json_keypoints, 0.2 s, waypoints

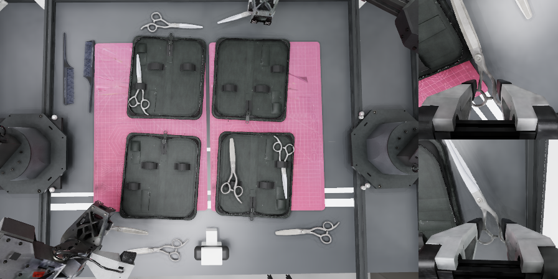R 360 -128 57, 0 -2 -100, 99 -14 0, 23. L -179 261 64, 1 2 -100, -87 49 0, 25. Camera -3 1 700, 5 0 -100, -1 -100 0
{"right": {"points": [360.2, -125.9, 176.8, 338.2, -125.0, 56.9, 381.2, -131.0, 56.8]}, "left": {"points": [-179.9, 259.4, 184.1, -198.8, 272.5, 64.2, -159.3, 250.4, 64.1]}}

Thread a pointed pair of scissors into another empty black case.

{"right": {"points": [345.4, -153.4, 192.4, 345.5, -163.2, 72.4, 361.5, -151.2, 73.1]}, "left": {"points": [-74.9, 195.9, 196.8, -77.2, 206.3, 76.9, -64.1, 191.2, 77.0]}}
